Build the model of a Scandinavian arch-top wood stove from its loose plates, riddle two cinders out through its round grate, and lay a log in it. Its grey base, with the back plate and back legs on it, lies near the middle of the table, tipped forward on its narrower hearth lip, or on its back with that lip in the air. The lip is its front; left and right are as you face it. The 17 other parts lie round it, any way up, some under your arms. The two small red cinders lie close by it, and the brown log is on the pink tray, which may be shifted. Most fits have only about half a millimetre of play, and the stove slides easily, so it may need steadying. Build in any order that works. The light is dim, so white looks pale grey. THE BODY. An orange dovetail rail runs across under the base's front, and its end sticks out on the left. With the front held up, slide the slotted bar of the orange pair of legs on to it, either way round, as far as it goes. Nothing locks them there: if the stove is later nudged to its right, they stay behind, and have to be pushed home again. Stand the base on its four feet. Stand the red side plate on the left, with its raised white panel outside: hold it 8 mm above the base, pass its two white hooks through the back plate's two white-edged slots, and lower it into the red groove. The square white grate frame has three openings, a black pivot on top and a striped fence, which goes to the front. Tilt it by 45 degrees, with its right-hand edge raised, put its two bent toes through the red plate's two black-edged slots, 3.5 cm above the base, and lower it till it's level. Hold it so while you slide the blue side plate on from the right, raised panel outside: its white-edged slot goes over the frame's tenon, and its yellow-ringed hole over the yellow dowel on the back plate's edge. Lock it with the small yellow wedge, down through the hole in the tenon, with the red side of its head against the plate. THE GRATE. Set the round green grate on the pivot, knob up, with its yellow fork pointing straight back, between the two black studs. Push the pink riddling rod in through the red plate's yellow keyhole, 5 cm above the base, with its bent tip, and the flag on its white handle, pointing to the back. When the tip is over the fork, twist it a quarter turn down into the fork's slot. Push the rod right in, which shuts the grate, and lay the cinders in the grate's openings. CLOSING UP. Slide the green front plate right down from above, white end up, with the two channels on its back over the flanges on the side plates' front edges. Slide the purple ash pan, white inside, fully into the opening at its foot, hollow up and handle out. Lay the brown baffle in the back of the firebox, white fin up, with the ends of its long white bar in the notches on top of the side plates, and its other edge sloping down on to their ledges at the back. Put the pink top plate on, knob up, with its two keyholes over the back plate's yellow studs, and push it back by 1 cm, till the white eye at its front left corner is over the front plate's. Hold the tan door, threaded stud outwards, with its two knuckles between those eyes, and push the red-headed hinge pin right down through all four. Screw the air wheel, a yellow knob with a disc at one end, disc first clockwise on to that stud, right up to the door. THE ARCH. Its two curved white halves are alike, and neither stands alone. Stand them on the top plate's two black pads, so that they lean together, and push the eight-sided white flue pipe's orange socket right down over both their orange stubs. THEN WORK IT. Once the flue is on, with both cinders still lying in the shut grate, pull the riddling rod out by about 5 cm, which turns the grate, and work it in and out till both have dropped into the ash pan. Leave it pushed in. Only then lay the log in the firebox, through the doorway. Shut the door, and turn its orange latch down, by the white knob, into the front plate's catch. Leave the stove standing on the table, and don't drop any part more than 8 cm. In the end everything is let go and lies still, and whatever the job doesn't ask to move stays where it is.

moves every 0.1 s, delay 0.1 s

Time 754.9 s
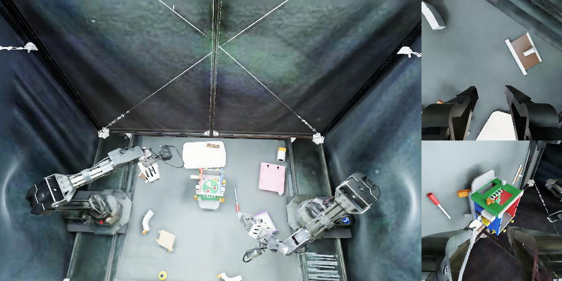C564 R540775297439557556567574498040 L438777344503600499453502588033

R535508481494486477500 L497510499498501504500
R535507481494486477500 L497510499498501504500
R534507481494486477500 L497510500499500504500
R534506480494486477500 L496510500499500504500
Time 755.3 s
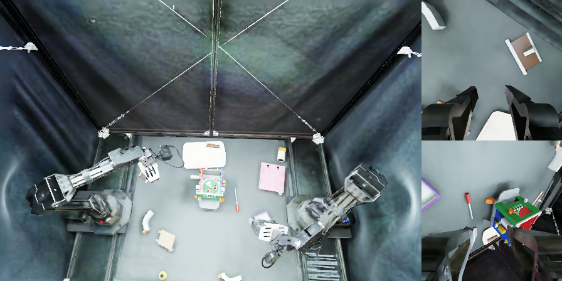C564 R554776291449575541584553508040 L438777344503600499453502588033

R533504478494485477500 L497510500499501504500
R533504477494485477500 L497510499498501504500
R532504478494486477500 L497510499498501504500
R529507479494486477500 L496510499499500504500
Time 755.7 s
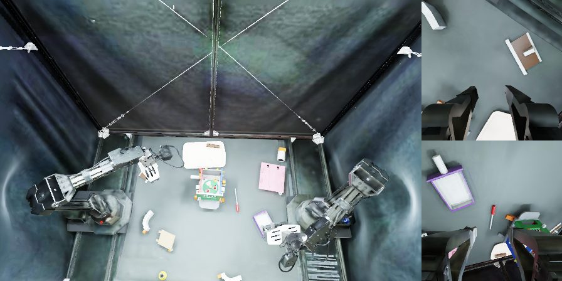C564 R569776285468591527594526523040 L438777344503600499453502588033

R527509480494486477500 L496510500499500504500
R524514483494487477500 L497510500499501504500
R522517485494488478500 L497510500499501504500
R519534487496493485500 L497510499498501504500
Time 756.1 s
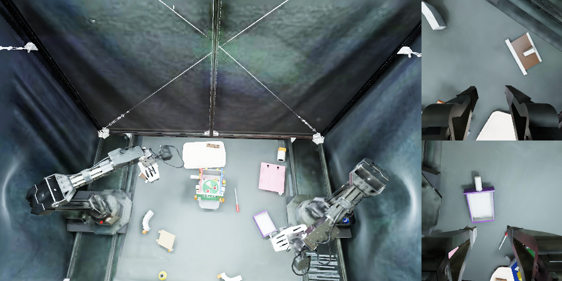C564 R579778280489598516592504539040 L438777344503600499453502588033

R518549487498497492500 L497510499498500504500
R512556491499499496500 L497510500499500504500
R507556494500498497500 L497510500499500504500
R504550497 L497510500499501504500
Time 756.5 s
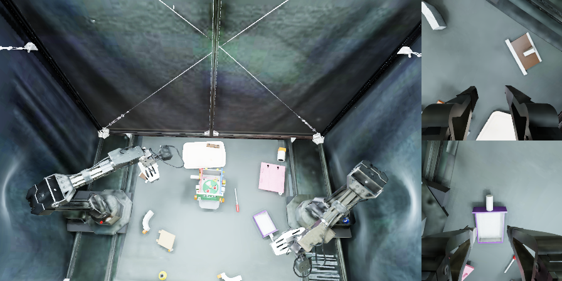C564 R583792277493599514591501541040 L438777344503600499453502588033

R503544499 L497510500499501504500
R503534499 L497510499498501504500
R502527500 L497510499498501504500
R503518500 L497510500499500504500
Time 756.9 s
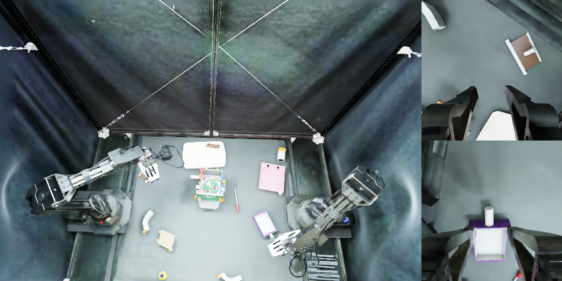C564 R583804277493599514591501541040 L438777344503600499453502588033

R503512500 L497510500499501504500
R503508501 L496510499499501504500
R504507501 L497510499498501504500
R504506501 L497510499498500504500
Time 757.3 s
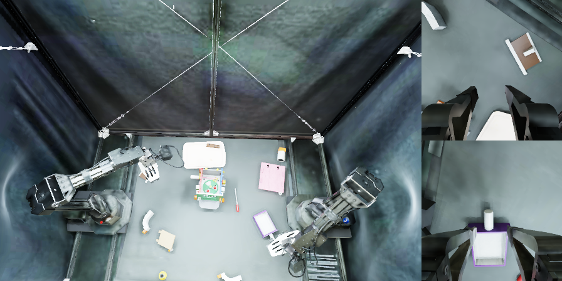C564 R583806276493599514591501541040 L438777344503600499453502588033

R504507501 L497510500499500504500
R504507501 L496510500499501504500
R504506501 L497510500499501504500
R503506501 L497510499498500504500
R504506501 L497510499498500504500
R503506500 L497510499499501504500
R503506501 L496510500499501504500
R504506501 L497510500499501504500
R505509501502500496500 L497510500499500504500
R505512501502500496500 L497510499498500504500
R505512501502499496500 L497510499498501504500
R505509501501500496500 L497510500499501504500
R504507501501499497500 L497510500499500504500
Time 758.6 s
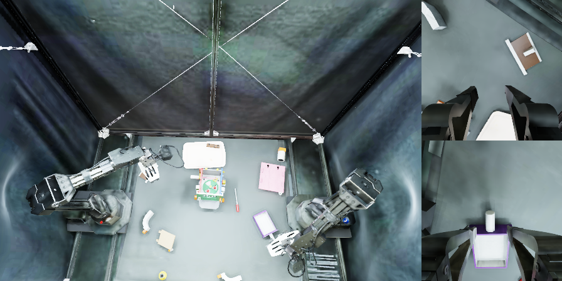C564 R583808277495599515591499541040 L438777344503600499453502588033

R504507501501500497500 L497510500499500504500
R504507501501500497500 L497510500499501504500
R504507501501500497500 L497510499498501504500
R504506501501499497500 L497510500499501504500
R503506501 L497510500499500504500
R503506501 L497510500499500504500
R503506501 L497510499498501504500
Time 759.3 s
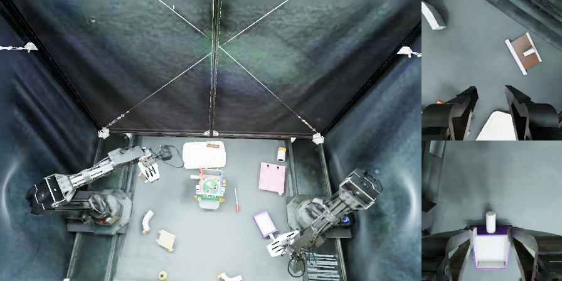C564 R583808277495599515591499541040 L438777345503600499453502588033

R503506501 L497510500499501504500
R503506501 L497510500499500504500
R503506501 L497510499498500504500
R503506501 L497510499498501504500
R503505501 L497510500499501504500
R502503501 L496510500499500504500
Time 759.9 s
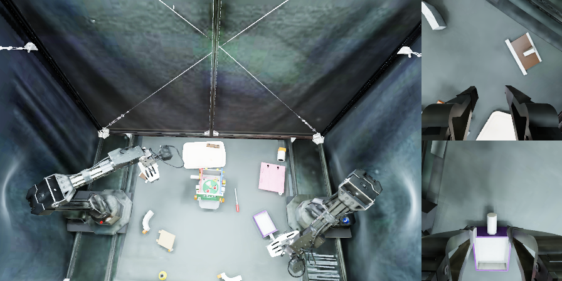C564 R584809277497599515591497542040 L438777344503600499453502588033

L497510500499500504500
L497510499498501504500
L497510499498501504500
R500509503 L497510500499500504500
R499514504 L497510500499500504500
R498514504 L496510500499501504500
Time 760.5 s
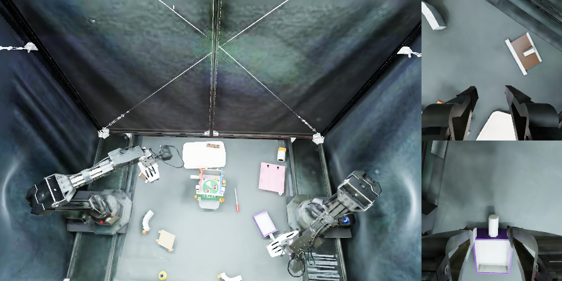C564 R584811277497599515591496542040 L438777344503600499453502588033

R498512504 L497510500499501504500
R499511504 L497510499498500504500
R499509503 L497510499498500504500
R499508502 L497510500499501504500
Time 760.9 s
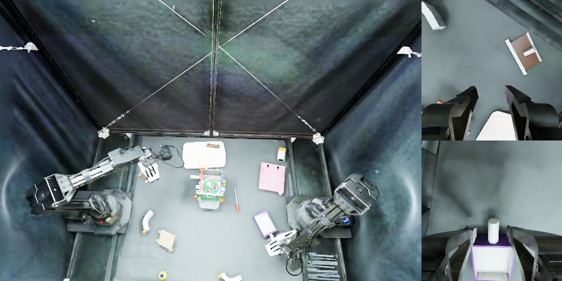C564 R584815278497599515591496542040 L438777344503600499453502588033

R499508502 L497510500499501504500
R499509503 L497510500499500504500
R499506503 L497510500499500504500
R499503502 L497510499498501504500
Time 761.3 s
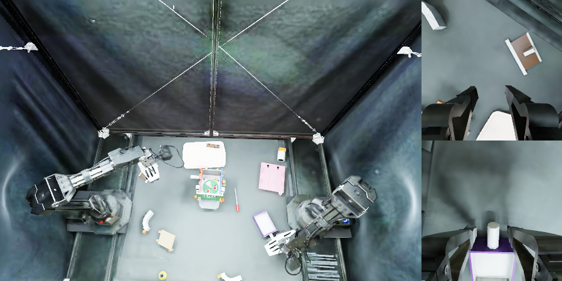C564 R584818278497599515590496543040 L438777344503600499453502588033

L497510499498501504500
R500500501 L497510500499500504500
R501500500 L496510500499500504500
L497510500499501504500
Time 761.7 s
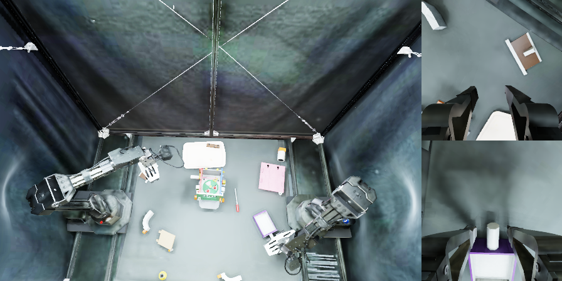C564 R584818278497599515591496542040 L438777344503600499453502588033

L497510499498501504500
L497510499498501504500
L497510500499500504500
L497510500499500504500
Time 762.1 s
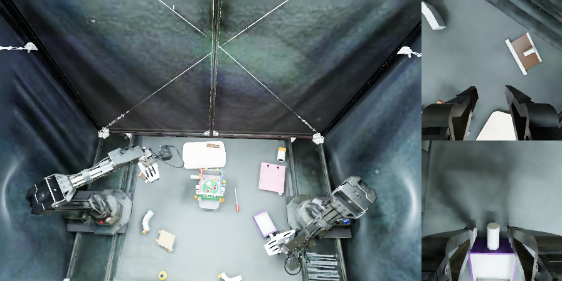C564 R584818278497599515591496542040 L438777344503600499453502588033

L496510500499501504500
L497510499498501504500
L497510499498500504500
L497510500499500504500
L497510500499500504500
L497510500499501504500
L497510499498501504500
L497510500499501504500
R499497499500499501500 L497510500499500504500
R498494499499500502500 L496510500499500504500
R498495499 L497510499498501504500
R498496500 L497510500499501504500
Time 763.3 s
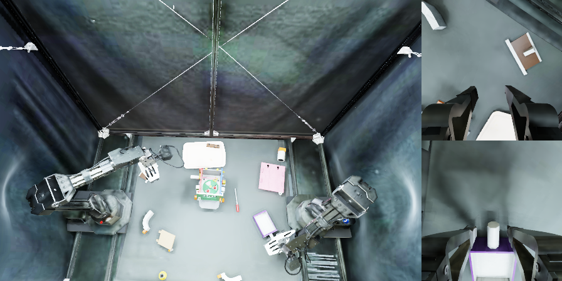C564 R583817278496599515591497542040 L438777344503600499453502588033

R499498500 L497510500499500504500
R498498500 L497510500499500504500
R499498500 L497510499498501504500
R499498500 L497510499498501504500
R499498500 L496510500499500504500
L496510500499500504500
L497510500499501504500
L497510499498501504500
L497510499498501504500
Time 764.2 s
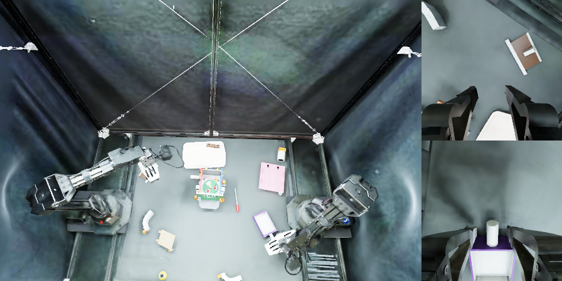C564 R583817278496599515591498542040 L438777344503600499453502588033

L496510499499500504500
L496510500499500504500
L497510500499501504500
L497510499498501504500
L497510499498501504500
L497510500499500504500
R499500499500500500460 L496510500499500504500
R499500499500500500460 L497510500499501504500
R500500499500500500475 L497510499498501504500
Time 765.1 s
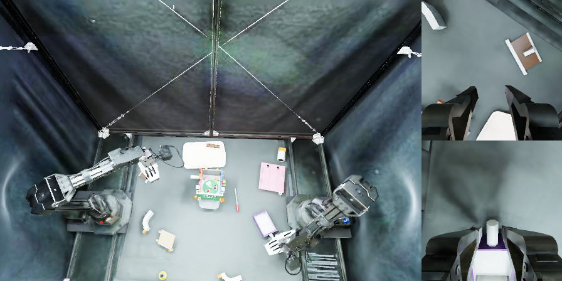C564 R583817278496599515591498542014 L438777344503600499453502588033

R499500499500500500486 L497510499498501504500
R499500499500500500486 L497510500499500504500
R500501500500500500486 L496510500499500504500
L497510500499501504500
L497510499498501504500
L497510499498501504500
L497510500499500504500
L497510500499500504500
L497510500499501504500
L497510499498501504500
L497510499498501504500
L497510500499500504500
L497510500499500504500
L497510500499501504500
L497510499498501504500
L497510499498501504500
R500493500 L497510500499500504500
R500485500 L497510500499500504500
R499470500 L497510500499501504500
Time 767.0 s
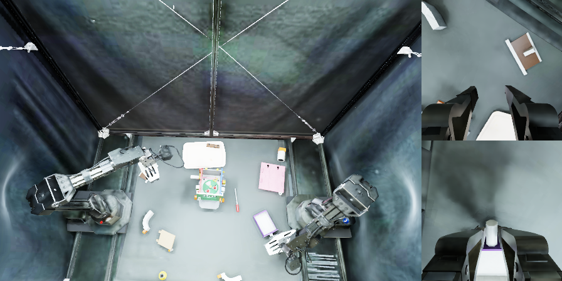C564 R584816279496599515591497542014 L438777344503600499453502588033

R497458498 L497510500499501504500
R482456498499503502490 L497510499498501504500
R465458500499505502490 L497510499498500504500
R448472502498510501490 L497510500499500504500
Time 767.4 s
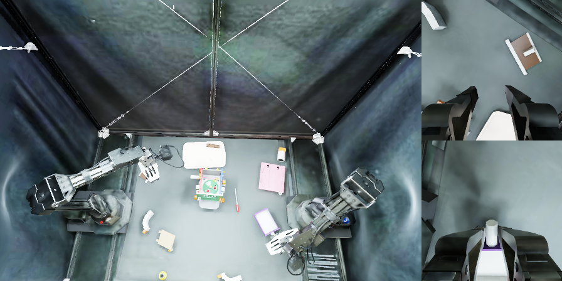C564 R581804279496599515591497541014 L438777344503600499453502588033

R439484504498514500490 L497510500499500504500
R430493504498515501490 L497510500499501504500
R425497504499515501490 L497510500499501504500
R423498503499515501490 L497510499498501504500
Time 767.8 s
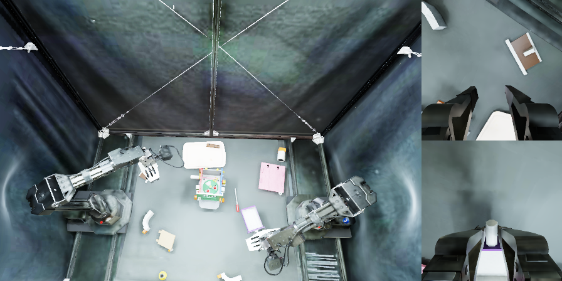C564 R559800279499599515596497526014 L438777344503600499453502588033

R422497504499515501490 L497510499498501504500
R422496504498515501490 L497510500499500504500
R422496504498515501490 L497510500499500504500
R432494504498513502490 L497510500499501504500
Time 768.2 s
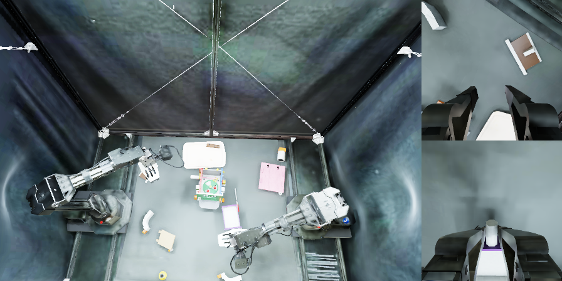C564 R529802280503599514600496507014 L438777344503600499453502588033

R442493504499511502490 L497510499498501504500
R453491503499509503490 L497510499498501504500
R460491502498508503490 L497510499499501504500
R470490501498506502490 L496510500499500504500
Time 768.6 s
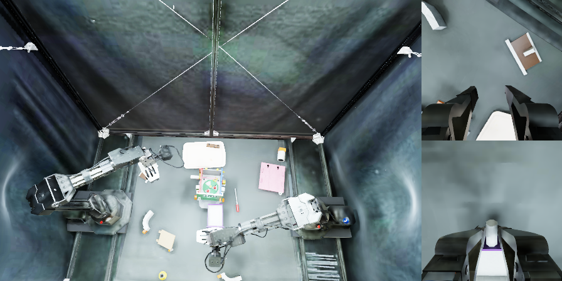C564 R514803281504599514600496497014 L438777344503600499453502588033

R476489501499505502490 L497510500499500504500
R485488500499503503490 L497510499498501504500
R491487500499502503490 L497510499498501504500
R494486500499502503490 L497510500499500504500
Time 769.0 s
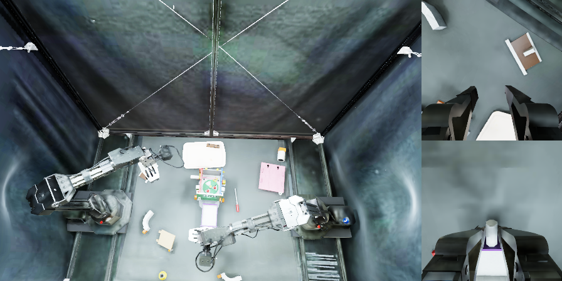C564 R508804281505599513600495493014 L438777344503600499453502588033

R494486500499501503490 L497510500499500504500
R495487500499501503490 L497510500499501504500
R495487500499501503490 L497510499498501504500
R495487500499501503490 L497510499498501504500
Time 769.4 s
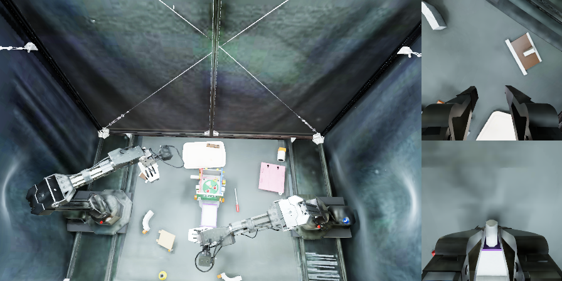C564 R507804281506599513600495492014 L438777344503600499453502588033

R495487500499501503490 L497510500499500504500
R495487500499501503490 L496510500499500504500
R495487500499501503490 L497510500499501504500
R496489501499501503490 L497510499498501504500
R497490501 L497510499498501504500
R497489501 L497510500499500504500
R497489500 L497510500499500504500
R497489500 L496510500499501504500
R497489500 L497510500499501504500
R497489500 L497510500499500504500
R497489500 L497510499498501504500
R497489500 L497510499498501504500
R498490500 L497510500499500504500
R498490500 L497510500499500504500
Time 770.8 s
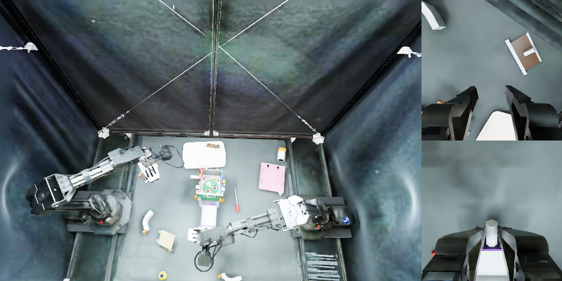C564 R507803281505599513600496492014 L438777344503600499453502588033

R498493500 L497510500499501504500
R498494500 L497510499498501504500
R498494500 L497510499498501504500
R499495500 L497510500499500504500
R499495500 L497510500499500504500
R499494500 L497510500499501504500
R498494500 L497510499498501504500
R498494500 L497510499498501504500
R499495500 L497510500499500504500
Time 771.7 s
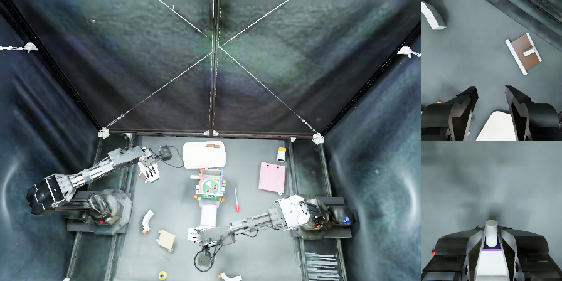C564 R507802281504599512600497491014 L438777344503600499453502588033

R499495500 L497510500499500504500
R499496500 L497510500499501504500
R499496500 L497510499498501504500
R499496500 L497510499498501504500
R499496500 L497510500499500504500
R499496500 L497510500499500504500
R499496500 L497510500499501504500
R499496500 L497510499498501504500
R499496500 L497510499498501504500
R499496500 L497510500499500504500
R501501503500499500490 L497510500499500504500
R502505506 L497510500499501504500
R504507506 L497510499498501504500
R504508507501499498490 L497510499498501504500
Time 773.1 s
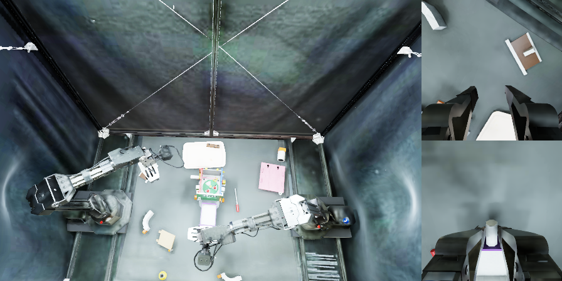C564 R506802282503599512600498491014 L438777344503600499453502588033

R504508506 L497510500499500504500
R503508505 L497510500499500504500
R504509505 L497510500499501504500
R504511506502499499490 L497510500499501504500
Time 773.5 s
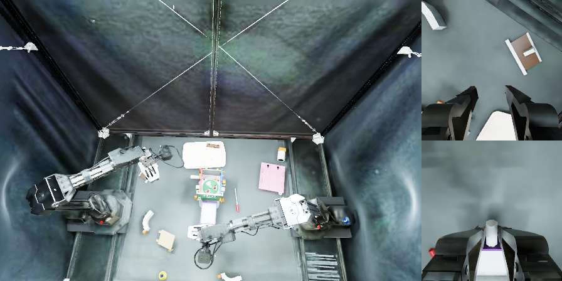C564 R506803284503599512600498491014 L438777344503600499453502588033

R504511505 L497510499498501504500
R504508503 L497510499498500504500
R504506502 L497510500499500504500
R502504502 L497510500499501504500
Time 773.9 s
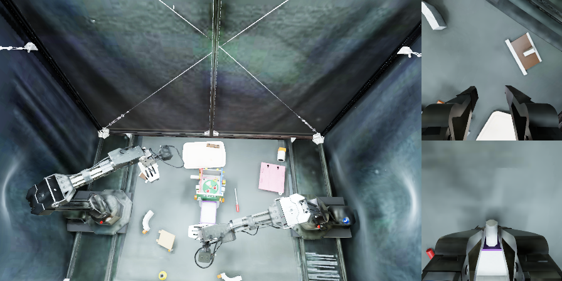C564 R506804285502599513600499492014 L438777344503600499453502588033

R500502501501500499490 L497510500499501504500
R500502501 L497510499498501504500
R500503500 L497510499498500504500
R501504501 L497510500499500504500
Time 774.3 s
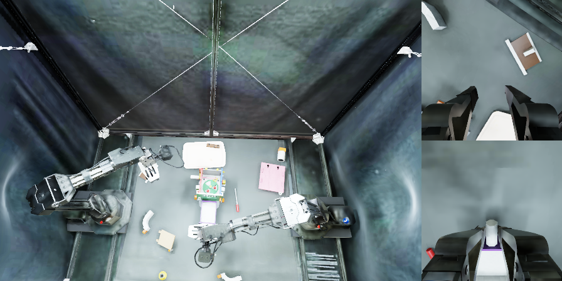C564 R506804285502599514600499492014 L438777344503600499453502588033

R501504500 L497510500499500504500
R501504501 L497510500499501504500
R501504500 L497510499498501504500
R501504500 L497510499498501504500
R501504501 L497510500499500504500
R501504501 L497510500499500504500
R501504500 L497510500499501504500
R501504500 L497510499498501504500
R501503500 L497510500499501504500
R501503500 L497510500499500504500
R501502500 L497510500499500504500
R501503500 L497510499498501504500
R501503500 L497510499498501504500
R500502499 L497510500499500504500
L496510500499500504500
L497510500499501504500
L497510499498501504500
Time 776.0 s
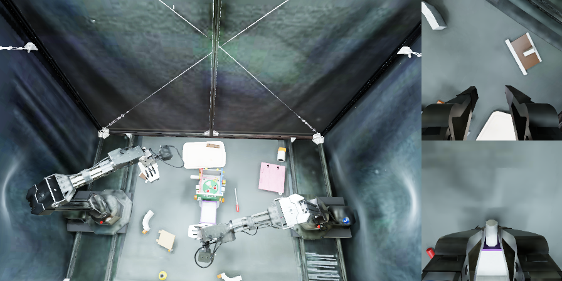C564 R506804285503599514600498492014 L438777344503600499453502588033

L497510499498501504500
L497510500499500504500
L496510500499500504500
L497510500499501504500
L497510500499501504500
L497510499498501504500
R502502502 L497510499498500504500
R504506504501500499490 L497510500499500504500
R504504507 L497510500499500504500
R504501509 L497510500499501504500
R503500510 L497510499498501504500
R503500511 L497510499498501504500
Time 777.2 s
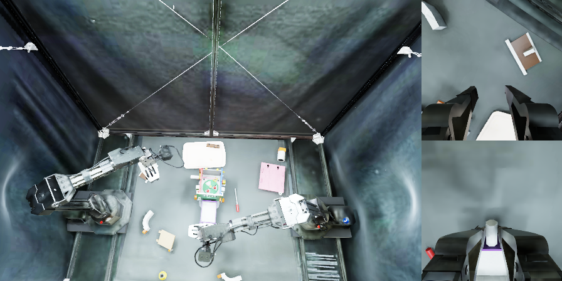C564 R506805286503599514600498491014 L438777344503600499453502588033

R503500511 L497510499499501504500
R504500511501499500490 L496510500499500504500
R503498508 L497510500499500504500
R503499506 L497510499498501504500
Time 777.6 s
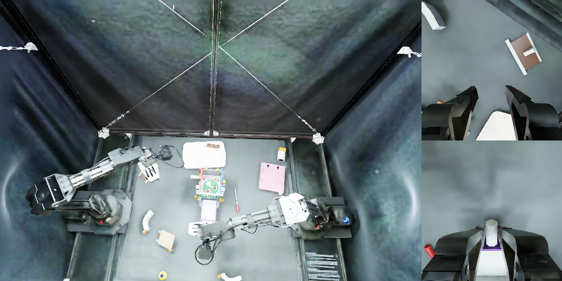C564 R507806288503599515600498492014 L438777344503600499453502588033

R501498505 L497510499498501504500
R500498505500501500490 L497510500499500504500
R500498505 L497510500499500504500
R500499505 L497510500499501504500
R500499505 L497510499498501504500
R500499504 L497510499498501504500
R500499504 L497510500499500504500
R500499503 L497510500499500504500
R500499502 L497510500499501504500
